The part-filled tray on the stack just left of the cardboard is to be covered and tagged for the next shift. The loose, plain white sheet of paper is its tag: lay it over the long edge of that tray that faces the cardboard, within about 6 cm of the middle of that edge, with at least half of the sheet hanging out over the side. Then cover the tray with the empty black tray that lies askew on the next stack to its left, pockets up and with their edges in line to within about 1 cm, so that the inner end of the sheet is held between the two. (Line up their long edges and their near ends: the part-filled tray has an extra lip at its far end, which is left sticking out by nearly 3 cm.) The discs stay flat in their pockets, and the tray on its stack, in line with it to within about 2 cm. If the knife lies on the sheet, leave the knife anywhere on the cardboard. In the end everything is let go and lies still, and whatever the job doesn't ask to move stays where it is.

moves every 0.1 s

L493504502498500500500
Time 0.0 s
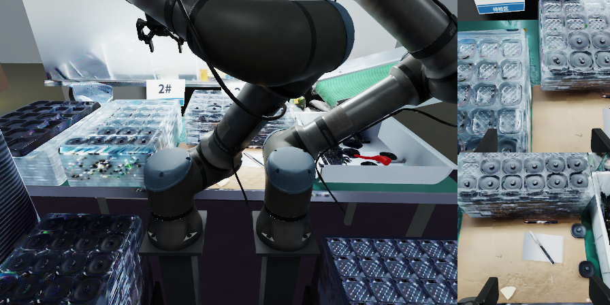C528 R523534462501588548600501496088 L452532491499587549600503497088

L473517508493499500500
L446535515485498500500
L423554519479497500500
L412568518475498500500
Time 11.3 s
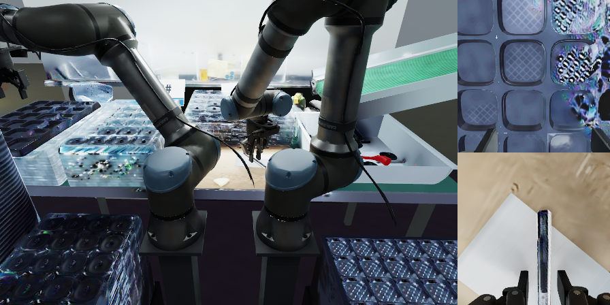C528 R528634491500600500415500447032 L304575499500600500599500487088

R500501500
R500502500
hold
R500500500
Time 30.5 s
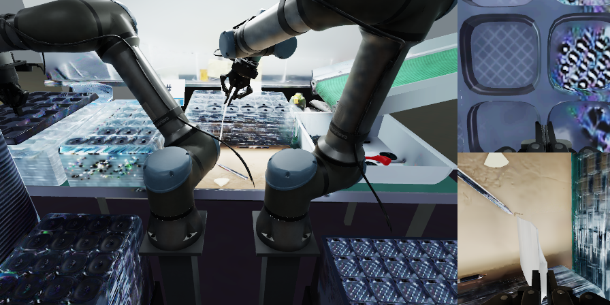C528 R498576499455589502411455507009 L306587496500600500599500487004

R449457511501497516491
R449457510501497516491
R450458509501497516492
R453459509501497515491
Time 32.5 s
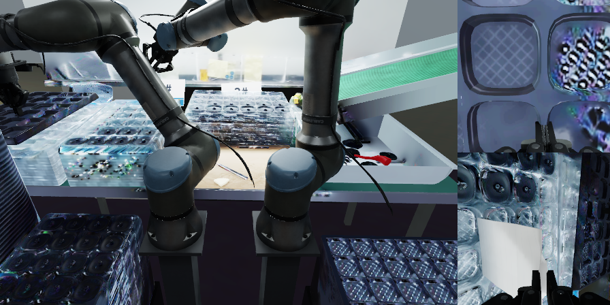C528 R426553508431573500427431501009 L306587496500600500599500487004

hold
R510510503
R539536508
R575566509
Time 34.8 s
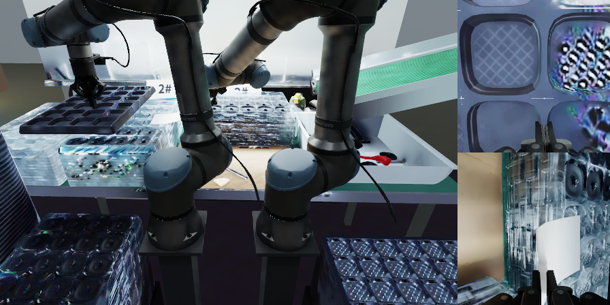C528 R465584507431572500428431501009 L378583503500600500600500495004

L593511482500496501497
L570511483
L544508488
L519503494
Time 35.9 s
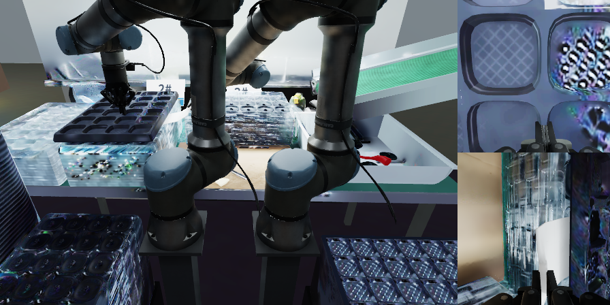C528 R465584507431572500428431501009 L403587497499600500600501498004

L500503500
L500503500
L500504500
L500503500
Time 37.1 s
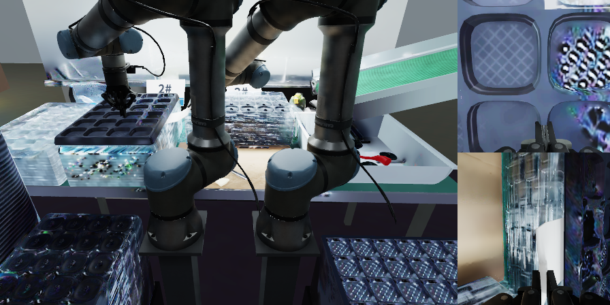C528 R465584507431572500428431501009 L403589497499600500600501498004

L500504500
L500503500
L500503500
L500503500
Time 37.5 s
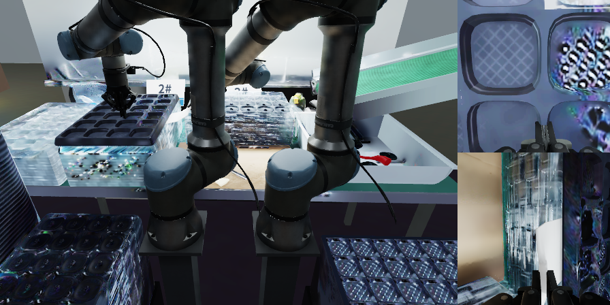C528 R465584507431572500428431501009 L403590497499600500600501498004

L500504500
L500504500
L500504500
L500504500
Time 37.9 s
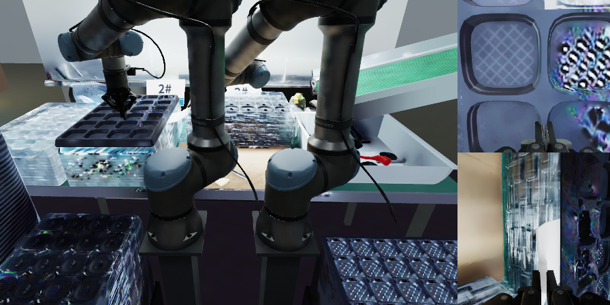C528 R465584507431572500428431501009 L403591497499600500600501498004

L500504500
L500504500
L500500500
L500500500
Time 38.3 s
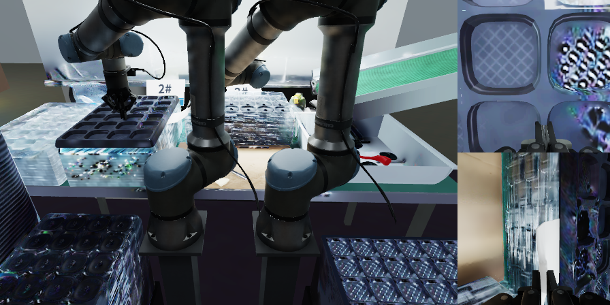C528 R465584507431572500428431501009 L403592497499600500600501498004

L500499500
hold
R500500501500500501521 L500500500500500500519
R500500501500500501521 L500500500500500500519
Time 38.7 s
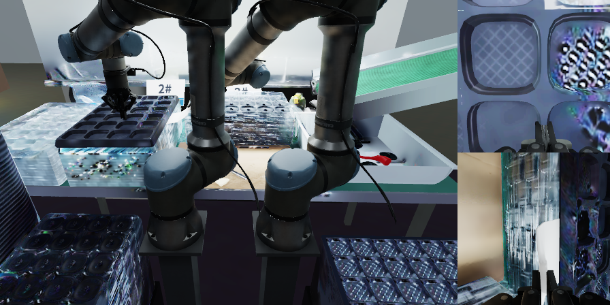C528 R465584507431572500428431501013 L403592497499600500600501498008

R501500501500500500521 L500500500500500500519
R501501500500500499512 L500500500500500500508
hold
hold
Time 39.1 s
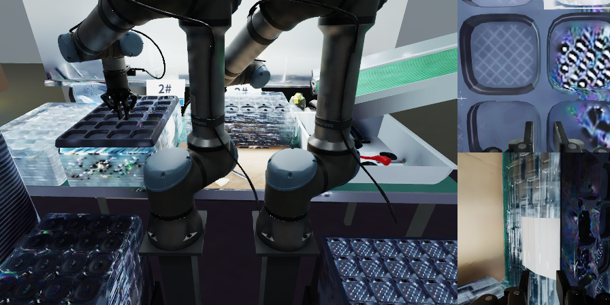C528 R465585507431572500428431501030 L403592497499600500600501498022

hold
hold
hold
hold
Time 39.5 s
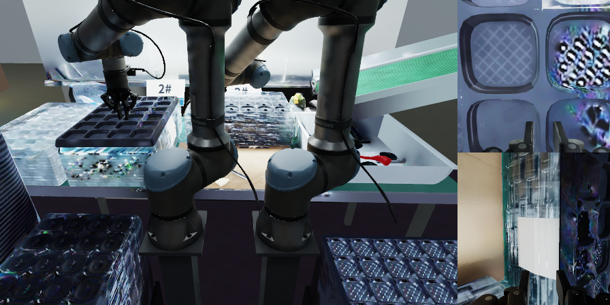C528 R465584508431572500428431501030 L403592497499600500600501498022

hold
R505494500 L500492500
R509487500 L500485500
R518475500 L500470500500500500510
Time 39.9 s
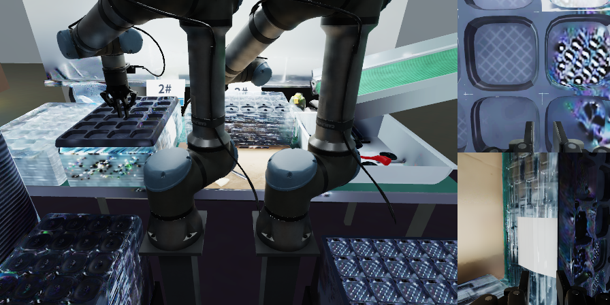C528 R467582507431572500428431501030 L403588497500600500600500498022

R523468500 L500461500500500500510
R527464500 L500455500500500500516
R526465500 L500457500500500500507
R521473500 L500467500500500500508
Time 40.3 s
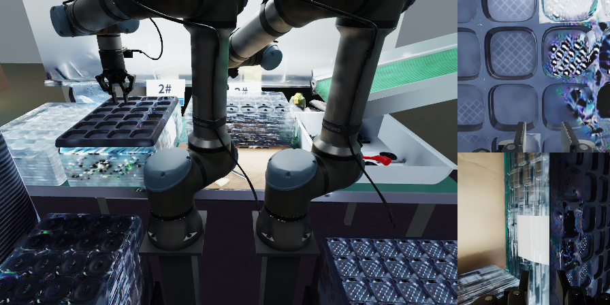C528 R476569507431572500428431501030 L403574497500600500600500498037

R516480500 L500475500
R508491500 L500488500
R503496500 L500494500
hold
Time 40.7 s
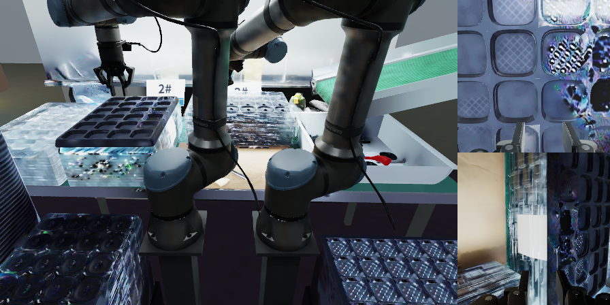C528 R479566507431572500428431501030 L403569497500600500600500498039

hold
hold
hold
hold
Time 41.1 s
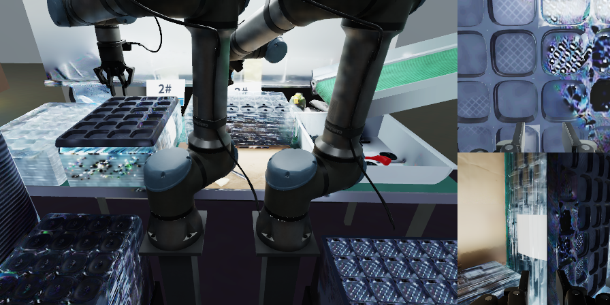C528 R478566507431572500428431501030 L403569497500600500600500498039

hold
hold
hold
hold
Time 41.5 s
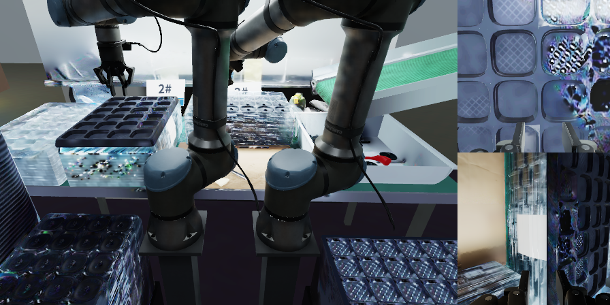C528 R478566507431572500428431501030 L403569497500600500600500498039

hold
hold
hold
hold
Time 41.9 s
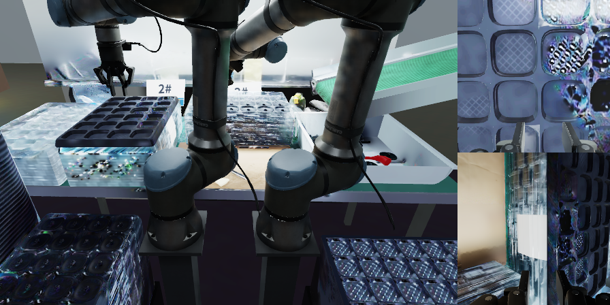C528 R478566507431572500428431501030 L403569497500600500600500498039

done
